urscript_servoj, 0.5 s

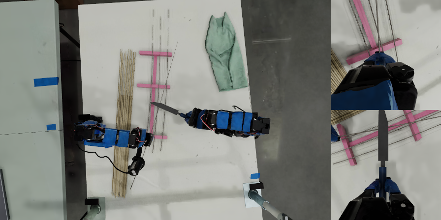R joints 11 -2 -1 76 -104, 41 -78 110, 5 32 -95, 90 -42 -9, 15. L joints 8 4 5 65 -8, -41 70 78, -4 -29 -96, -34 -90 29, 2. Camera 27 24 809, 6 -1 -100, -2 -100 1
servoj([0.1914, -0.0413, -0.0255, 1.3184, -1.8179]) # right
rq_move(223) # right
servoj([0.1371, 0.0709, 0.0838, 1.1329, -0.1443]) # left
rq_move(250) # left

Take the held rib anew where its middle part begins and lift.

servoj([-0.0104, 0.2971, -0.4478, 1.3897, -1.9688]) # right
rq_move(255) # right
servoj([0.1916, 0.0898, 0.0574, 1.1021, -0.1192]) # left
rq_move(255) # left
